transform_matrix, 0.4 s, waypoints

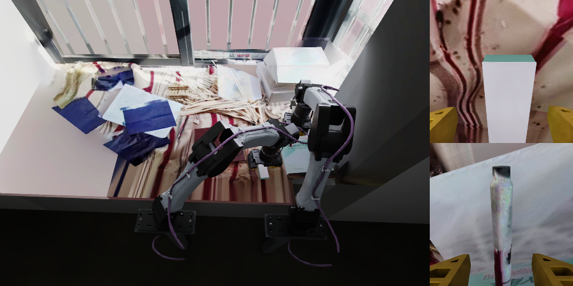R 378 -257 47, -2 0 -100, -12 -99 0, 45. L 227 -126 23, -2 3 -100, 14 -99 -3, 69. Camera -198 45 907, 51 2 -86, 4 -100 0
right matrix: 0.993 -0.116 -0.020 0.378 -0.116 -0.993 0.004 -0.257 -0.020 -0.002 -1.000 0.047; gripper: 0.045
left matrix: 0.990 0.138 -0.016 0.227 0.138 -0.990 0.032 -0.126 -0.011 -0.034 -0.999 0.023; gripper: 0.069

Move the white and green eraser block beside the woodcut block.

right matrix: 0.993 -0.116 -0.002 0.384 -0.116 -0.993 0.002 -0.257 -0.003 -0.002 -1.000 0.031
left matrix: 0.990 0.138 0.002 0.230 0.138 -0.990 0.015 -0.131 0.004 -0.015 -1.000 0.018; gripper: 0.068
